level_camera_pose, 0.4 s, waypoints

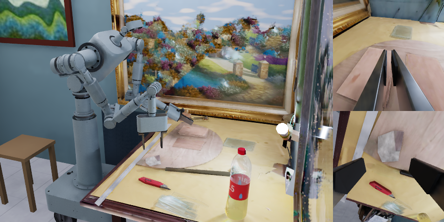R -74 748 1506, 0 100 1, 98 0 19, 88. L 157 763 1877, 86 50 -8, -9 0 -100, 8. Camera 864, 0 34 94, 100 0 0
R481687627500600501598500519088 L539691719586550492491500400008

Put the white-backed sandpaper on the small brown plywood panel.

R485703633501600501599499511088 L545690737587550493492500400008
